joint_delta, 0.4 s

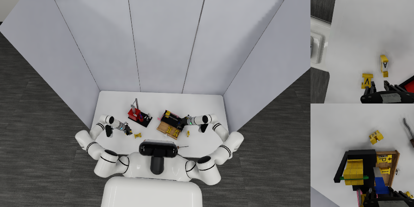R joints 37 77 -132 -73 95 47 133, 403 -157 154, 23 48 -85, -90 44 0, 36. L joints -31 -80 127 70 -82 -56 -126, 334 235 79, 10 -34 -94, 92 38 -4, 28. Camera -151 -2 1458, 48 3 -88, 7 -100 0

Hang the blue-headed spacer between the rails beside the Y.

R495505508500493505501489 L469500520474577475414500
